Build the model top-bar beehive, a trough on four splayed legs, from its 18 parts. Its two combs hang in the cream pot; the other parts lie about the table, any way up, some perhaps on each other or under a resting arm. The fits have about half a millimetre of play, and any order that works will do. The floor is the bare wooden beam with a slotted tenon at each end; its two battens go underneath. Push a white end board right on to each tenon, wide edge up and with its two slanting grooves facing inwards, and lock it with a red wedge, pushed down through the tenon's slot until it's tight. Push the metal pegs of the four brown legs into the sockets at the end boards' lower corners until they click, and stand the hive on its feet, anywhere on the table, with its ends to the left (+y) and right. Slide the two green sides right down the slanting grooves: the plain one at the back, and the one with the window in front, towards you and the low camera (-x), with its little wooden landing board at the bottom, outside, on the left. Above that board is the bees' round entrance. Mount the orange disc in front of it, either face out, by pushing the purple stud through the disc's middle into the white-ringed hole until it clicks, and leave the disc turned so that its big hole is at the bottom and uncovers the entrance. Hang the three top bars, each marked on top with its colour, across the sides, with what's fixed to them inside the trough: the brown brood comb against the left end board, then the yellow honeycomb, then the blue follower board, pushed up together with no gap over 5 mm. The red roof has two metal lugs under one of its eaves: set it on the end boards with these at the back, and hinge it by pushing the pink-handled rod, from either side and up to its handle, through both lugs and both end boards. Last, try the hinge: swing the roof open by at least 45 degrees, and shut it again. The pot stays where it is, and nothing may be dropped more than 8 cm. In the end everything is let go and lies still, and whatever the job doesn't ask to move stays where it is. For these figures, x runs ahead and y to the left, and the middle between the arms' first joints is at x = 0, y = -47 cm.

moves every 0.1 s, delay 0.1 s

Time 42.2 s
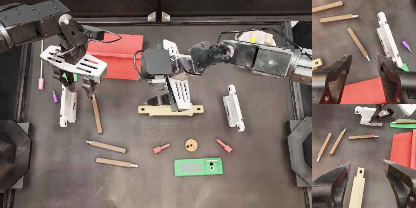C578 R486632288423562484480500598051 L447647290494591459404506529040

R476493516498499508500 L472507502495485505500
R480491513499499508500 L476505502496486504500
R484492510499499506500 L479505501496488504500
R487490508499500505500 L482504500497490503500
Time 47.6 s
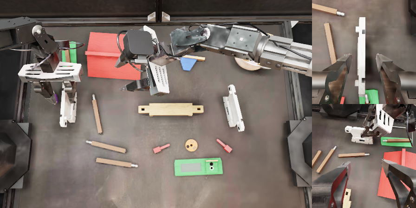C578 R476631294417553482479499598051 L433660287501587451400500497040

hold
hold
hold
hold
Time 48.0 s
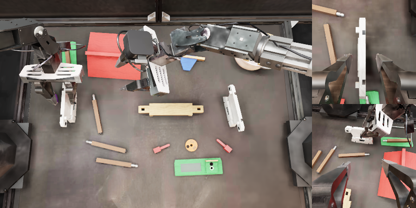C578 R476631294417553482479499598051 L433661286501587450400500498040

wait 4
L500500500500500501460
L500500500500500500460
L500500501500500500474
L500500501500500500491
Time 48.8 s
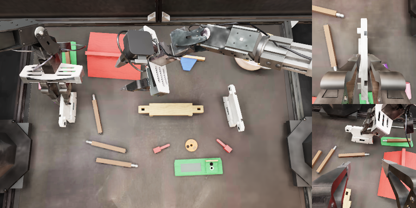C578 R476631294417553482479499598051 L433661286501587450400500498010

L500500501500500500491
L500500501500500500491
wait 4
R506505502501496502494 L500485501501501500491
R512510504502493504494 L501470501501502500491
R512510505501494503500 L501470500
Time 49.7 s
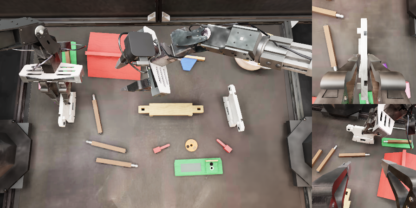C578 R478632294416551479474495596047 L432657286499586449400499499010

R519516508502492505500 L504478500502509498491
R525522507503487508500 L506485502503516497491
R531528510503485509500 L508488502504521496491
R533531511503484509500 L508490502504522497491
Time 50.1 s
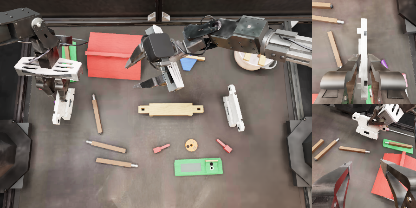C578 R484635296416546472462487592046 L433652287495587451401501511010

R522524507500490505500 L505494501503514498491
R522523504500490505500 L505495501503514499491
R525526504502486507500 L505495502503517498491
R520522503501489505500 L505496501502514498491
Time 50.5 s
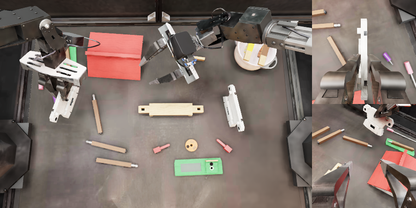C578 R494643300417538459448475582046 L435650287487589457406503534010

R524524507501490505500 L506496501502515498491
R527526506503486507500 L506495502503517498491
R520521502501489505500 L505496501502513499491
R520519507501490505500 L506495501502514498491
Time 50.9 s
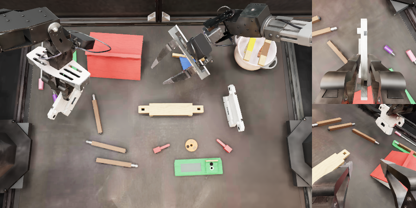C578 R502649303421534450440468573046 L437649288481591462414503551010

R522520506503488506500 L506494503503517498491
R522520505503487506500 L508493503504521497491
R522519507502490505500 L509493502504522497491
R517515505501492504500 L508493502504523497491
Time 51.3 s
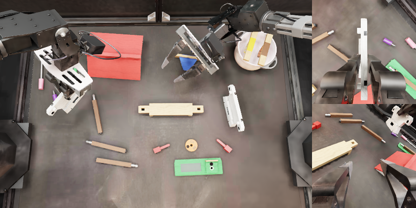C578 R508654305425531442434460563046 L439648289477592469425504567010

R514514503501493503500 L508494503504522498491
R508510501500495502500 L509493503504522497491
R504506500 L509493503503522497491
R501504499 L509493503504522497491
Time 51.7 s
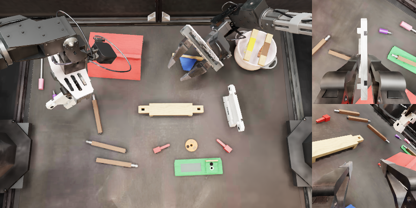C578 R512657306428530437432455557046 L441646290472594480450503586010

R501504499 L509493503504522497491
R501505499 L511494503504522497491
R501505500 L511493502504522497491
R500503500 L512494502504522497491
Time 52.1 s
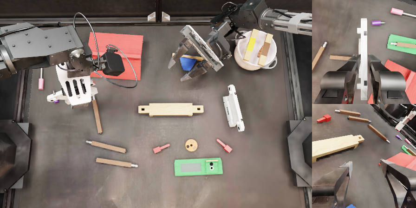C578 R512658306428529437431455557046 L443645290469595491475500597010

R501502500 L513494501504522497491
L514495500504522498491
L515495500504522498491
L516496499504522499491
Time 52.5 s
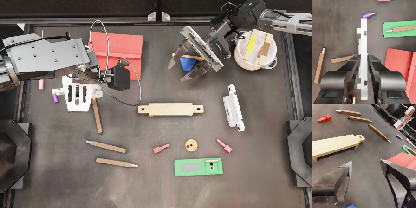C578 R513658306429529436431456557046 L446644291469595501498498600010

L516498499504522499491
L517500498503522500491
L517501497503522501491
L518502497503522502491
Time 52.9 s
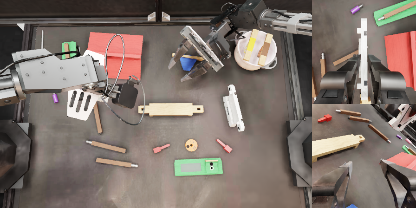C578 R513658306429529436431456557046 L451645290470594514528495596010

L519502496504522501491
L518502496504522501491
L519502495503522501491
L518503495503522502491
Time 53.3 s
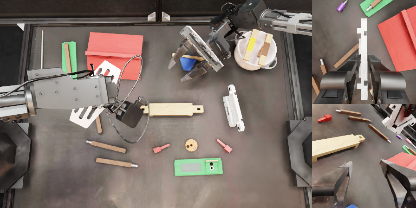C578 R513658306429529436431456557046 L457647289472593525554493584010

L519502496503522502491
L519502496504522502491
L519502496504522501491
L519502496503522501491
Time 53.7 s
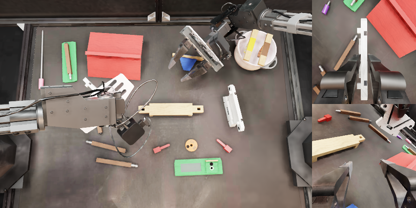C578 R513658306428529436431456557046 L462648288477591535574493567010

L518503495503522502491
L517504495503522502491
L517504494503522502491
L516504495503522503491
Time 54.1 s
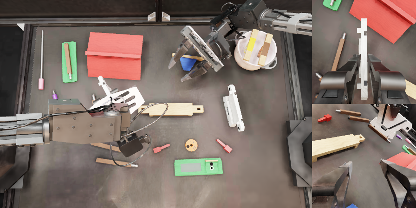C578 R513658306428529436431456557046 L469649287485589543590494544010

L516504494503522503491
L515504494503522503491
L515504494504522503491
L514505495503520502491
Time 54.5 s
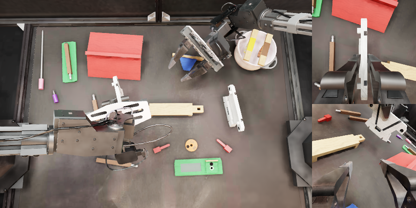C578 R513658306428529436431456557046 L475651286494587549598497518010

L513506495503518502491
L511508496502512501491
L509510497501507500491
L507510498501504500491
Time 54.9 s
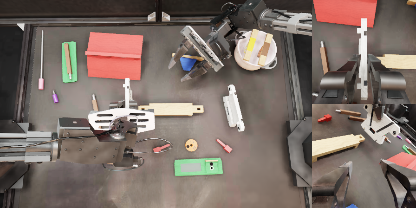C578 R513658306428529436431456557046 L479654285500586551600498503010

L505509498
L505506499
L506506498
L506504498
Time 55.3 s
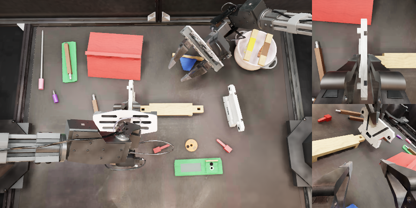C578 R513658306428529436431456557046 L480657285500586551600500501010

L507504498
L505502498
L505498498
L503496499
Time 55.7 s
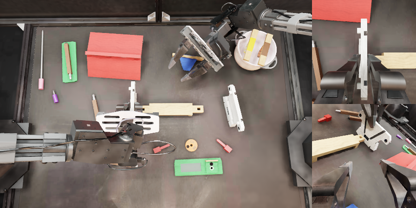C578 R513658306428529436431456558046 L481660285500586551600500501010

L504495499
L504496499
L504496498
L502497498
L502497499
L501498500
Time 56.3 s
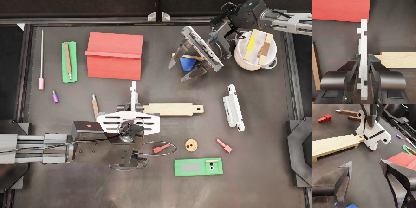C578 R513658306428529436431456558046 L481659284500586552600499500010

L500498500
hold
L500498500
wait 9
L499502499499501501491
L498504498
L498504498
L497504498
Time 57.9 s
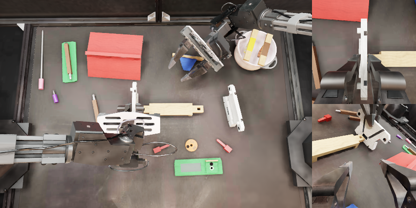C578 R513658306428529436431456558046 L482659284501586551600498500010

L496503498
L497503499
L496503500
L497502500
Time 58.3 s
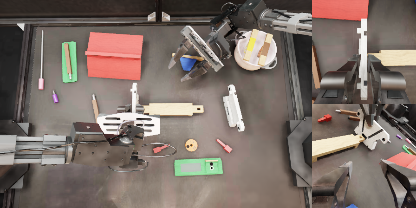C578 R513658306428529436431456558046 L482660283501586551600499500010

L498502501
hold
hold
hold
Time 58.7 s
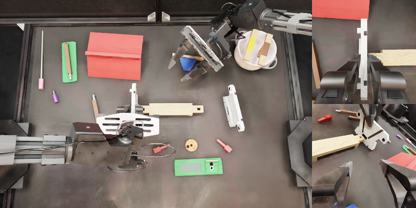C578 R513658306428529436431456558046 L481660283501586551600499500010

hold
L503500500
L505501500499499501491
L505500500
L504501500
L503503501
L503504500
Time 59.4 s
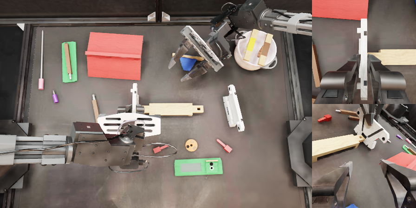C578 R513658306428529436431456558046 L482659283501586550600499500010

L504504501
L504505501
L505503501
L505503501
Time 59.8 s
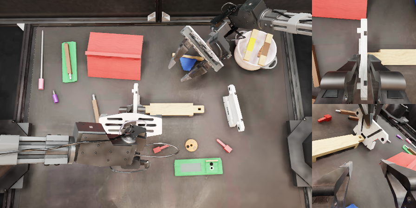C578 R513658306428529436431456558046 L483659283501586550600499500010

L506502500
L508502500
L509502500
L509502501
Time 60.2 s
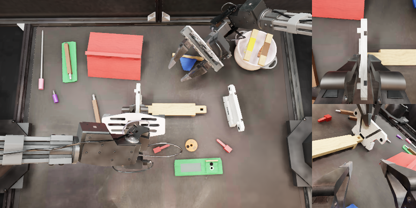C578 R513658306428529436431456558046 L485659283501586550600499500010

L509502501
L508502501
L509502500
L510502500
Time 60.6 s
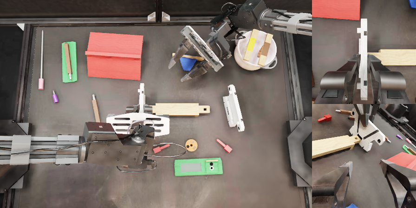C578 R513658306428529436431456558046 L488660283501586550600499500010

L509501500
L509501500
L509502500
L508501500
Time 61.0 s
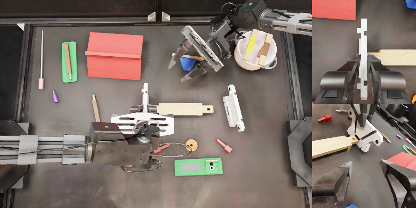C578 R513658306428529436431456558046 L490660283500586550600499501010

L505502501
L503502500
L502502500
hold
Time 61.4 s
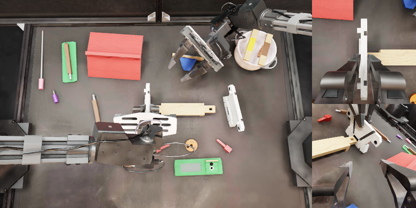C578 R513658306428529436431456558046 L491660283500586550600499501010

hold
hold
hold
hold
hold
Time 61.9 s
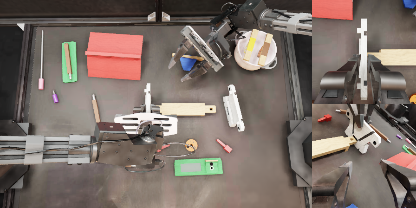C578 R513658306428529436431456558046 L492660283500587550600499500010

hold
L500501501500500499491
L503501500
L506501501
L506501500
L506500500
L504500500
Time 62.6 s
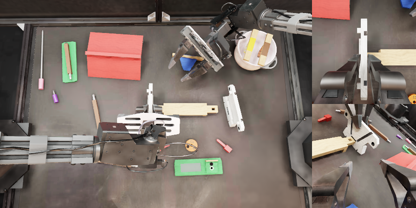C578 R513658306428529436431456558046 L494660283501586550600499500010

L502501500
hold
hold
hold
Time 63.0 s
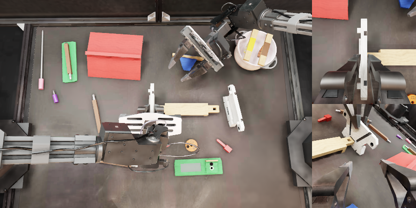C578 R513658306428529436431456558046 L494661283501586550600499501010

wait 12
R508500501 L497500500
R514500501 L495500500
R516500500 L494500501
R516498501 L494499501
R514496501 L494498501
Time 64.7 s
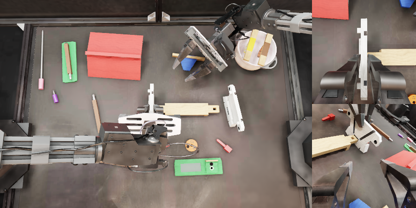C578 R516659306428529436431457558046 L494661283501586550600499500010

R512495500 L493499500
R511497500 L493499500
R508497499 L494499500
R508497500 L495497500
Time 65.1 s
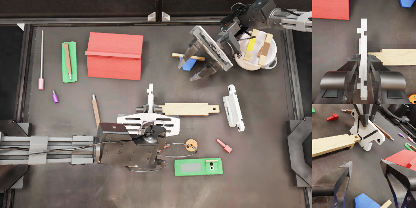C578 R520659307428529436431457558046 L493661283501586551600499499010

R508496499 L495499500
R508496500 L496499500
R506496501 L495499500
R503496500 L497498500
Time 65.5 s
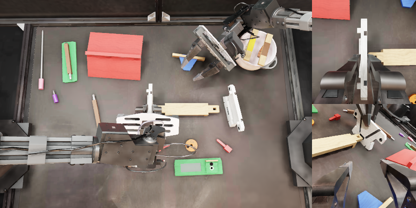C578 R522659307428529436431457558046 L493661283501586551600499500010

R503497499 L498499500
R502497499
R502497499
R502498500
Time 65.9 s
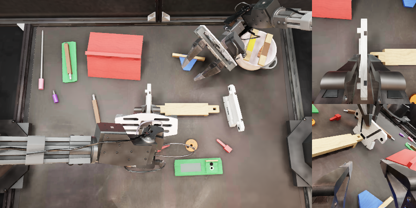C578 R522659307429529436431456558046 L492661283501586550600499500010

R501498500
hold
hold
hold
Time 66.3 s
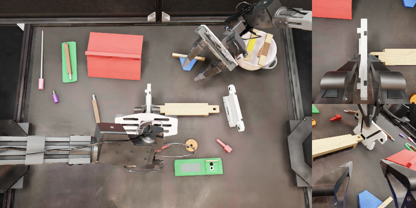C578 R523658307428529436431456558046 L492661283501586550600499500010

hold
L502499501500500500491
L503498502500501501491
L504497502
L505498502
L505499502
L504501500
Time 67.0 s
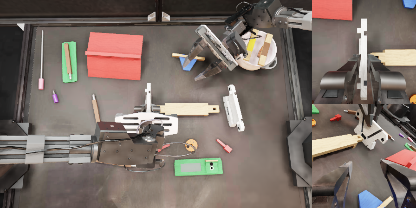C578 R523658307428529436431456558046 L492660284500587550600500500010

L504500501
L504500501
L502501501
L500503500
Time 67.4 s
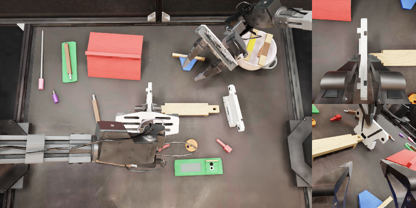C578 R523658307429529436431456558046 L493659284501587550600499500010

L500503500
L501502500
hold
L499502500
hold
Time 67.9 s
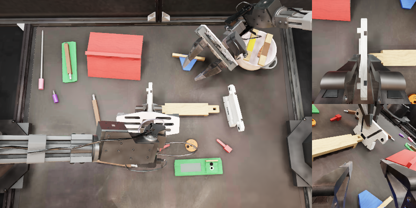C578 R523658307429529436431456558046 L493660284500587550600500500010

hold
L502502499
L505502499
L505501499
L503499499
L502499499
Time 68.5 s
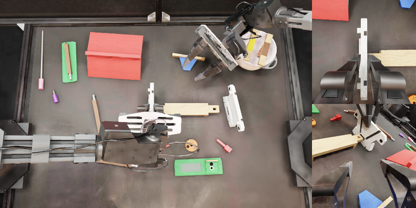C578 R523658307429529436431456558046 L494660284500586550600500500010

hold
hold
L502500498
L503500499
L502500499
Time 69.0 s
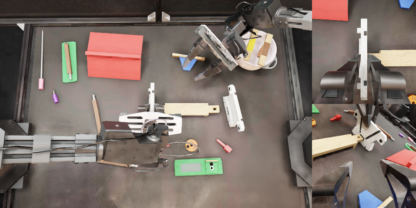C578 R523658307429529436431456558046 L494660284500586550600500500010

L503499500
L503499499
L506500499
L508499499
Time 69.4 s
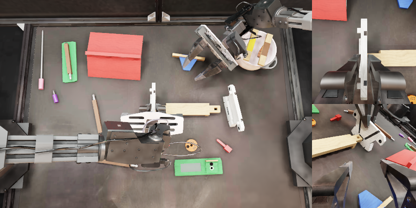C578 R523658307429529436431456558046 L496660284500586550600500500010

L507499500
L507499499
L508499499
L508499498
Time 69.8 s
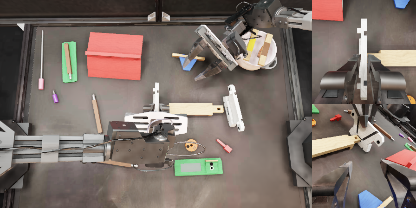C578 R523658307429529436431456558046 L498661284500586550600500500010

L509499499
L509499499
L508499499
L508498499
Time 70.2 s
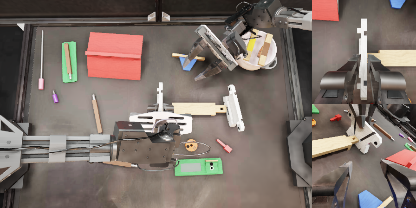C578 R523658307429529436431456557046 L501661284500586550600500500010

L509499498
L507499498
L505497498
L502498499
